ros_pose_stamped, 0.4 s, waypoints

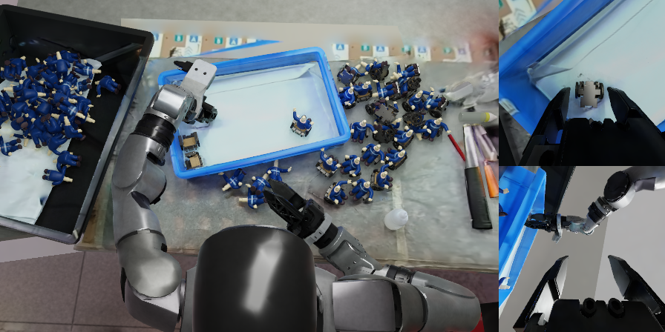R 189 -21 164, 58 77 25, -54 13 83, 59. L 399 128 33, 37 -20 -91, -46 -89 1, 54. Camera -13 6 899, 31 2 -95, 4 -100 0
right_pose: {position: {x: 0.1891, y: -0.0208, z: 0.1640}, orientation: {x: 0.031, y: 0.610, z: 0.657, w: 0.442}}
right_gripper: {position: 0.0588}
left_pose: {position: {x: 0.3991, y: 0.1279, z: 0.0329}, orientation: {x: 0.950, y: -0.229, z: 0.205, w: 0.054}}
left_gripper: {position: 0.0541}

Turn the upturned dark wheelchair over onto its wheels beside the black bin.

right_pose: {position: {x: 0.1891, y: -0.0207, z: 0.1640}, orientation: {x: 0.031, y: 0.610, z: 0.657, w: 0.441}}
right_gripper: {position: 0.0600}
left_pose: {position: {x: 0.3997, y: 0.1288, z: 0.0320}, orientation: {x: 0.949, y: -0.234, z: 0.204, w: 0.051}}
left_gripper: {position: 0.0000}
